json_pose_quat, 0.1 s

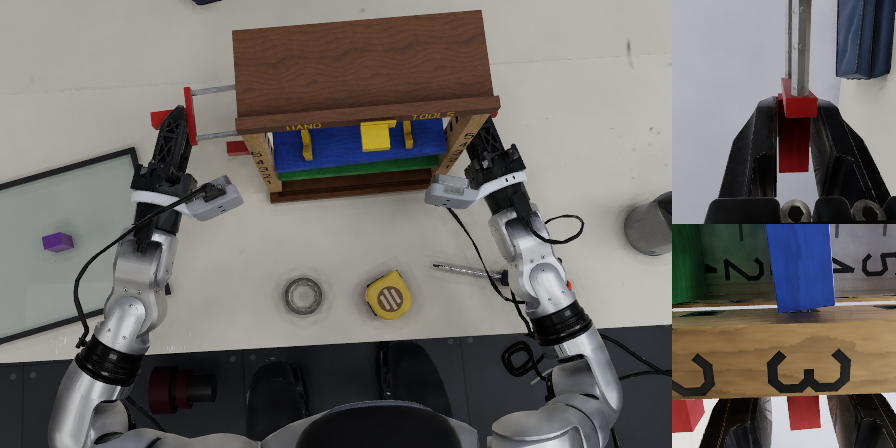R 383 -160 135, 96 26 -1, 1 0 100, 30. L 380 182 201, 97 -25 1, 1 0 -100, 16. Camera 138 26 831, 17 -1 -99, -8 -100 0
{"right": {"position": [0.383, -0.160, 0.135], "rotation": [0.427, 0.430, 0.564, 0.560], "gripper": 0.030}, "left": {"position": [0.380, 0.182, 0.201], "rotation": [0.434, -0.429, 0.559, -0.561], "gripper": 0.016}}

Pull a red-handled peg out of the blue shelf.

{"right": {"gripper": 0.029}, "left": {"position": [0.380, 0.182, 0.202], "rotation": [0.435, -0.425, 0.560, -0.562], "gripper": 0.000}}
